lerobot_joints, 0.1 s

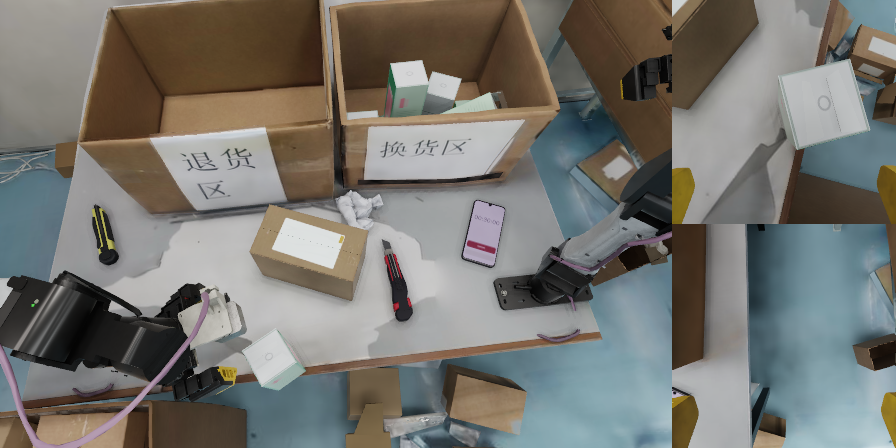R joints -41 91 110 -87 -17 -37, 276 -653 299, 47 -1 -88, -1 -100 1, 94. L joints -111 84 89 -69 -16 -32, -78 151 251, 11 -51 -86, -97 -25 3, 94. Camera -205 -24 865, 44 -3 -90, -11 -99 -2
{"right_j1.pos": -40.6, "right_j2.pos": 90.8, "right_j3.pos": 109.6, "right_j4.pos": -86.7, "right_j5.pos": -17.2, "right_j6.pos": -36.7, "right_grip.pos": 100, "left_j1.pos": -111.1, "left_j2.pos": 83.7, "left_j3.pos": 89.4, "left_j4.pos": -68.7, "left_j5.pos": -16.4, "left_j6.pos": -32.5, "left_grip.pos": 100}

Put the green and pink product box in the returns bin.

{"right_j1.pos": -40.6, "right_j2.pos": 90.8, "right_j3.pos": 109.6, "right_j4.pos": -86.7, "right_j5.pos": -17.2, "right_j6.pos": -36.7, "right_grip.pos": 100, "left_j1.pos": -115.5, "left_j2.pos": 88.9, "left_j3.pos": 90.6, "left_j4.pos": -68.8, "left_j5.pos": -22.9, "left_j6.pos": -43.4, "left_grip.pos": 100}
